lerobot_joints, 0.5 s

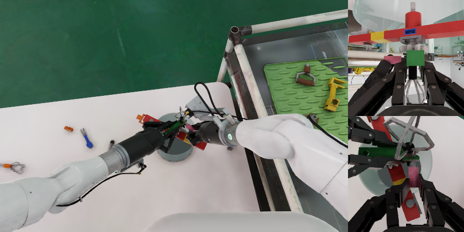R joints 98 -65 -91 66 82 46 -93, 559 -60 179, 35 37 -86, 68 -73 -3, 14. L joints -91 63 132 -65 93 -26 88, 572 -7 178, 58 -64 -50, 74 67 0, 18. Camera 235 -3 1037, 40 1 -92, 2 -100 0
{"right_j1.pos": 98.0, "right_j2.pos": -64.5, "right_j3.pos": -90.7, "right_j4.pos": 65.7, "right_j5.pos": 82.4, "right_j6.pos": 46.0, "right_j7.pos": -92.6, "right_grip.pos": 15, "left_j1.pos": -90.8, "left_j2.pos": 63.0, "left_j3.pos": 131.9, "left_j4.pos": -65.0, "left_j5.pos": 92.7, "left_j6.pos": -26.2, "left_j7.pos": 88.4, "left_grip.pos": 18}

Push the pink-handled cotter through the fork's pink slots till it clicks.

{"right_j1.pos": 99.7, "right_j2.pos": -69.4, "right_j3.pos": -89.3, "right_j4.pos": 56.2, "right_j5.pos": 88.2, "right_j6.pos": 50.4, "right_j7.pos": -99.2, "right_grip.pos": 0, "left_j1.pos": -90.8, "left_j2.pos": 63.0, "left_j3.pos": 131.9, "left_j4.pos": -65.0, "left_j5.pos": 92.5, "left_j6.pos": -26.2, "left_j7.pos": 88.4, "left_grip.pos": 0}
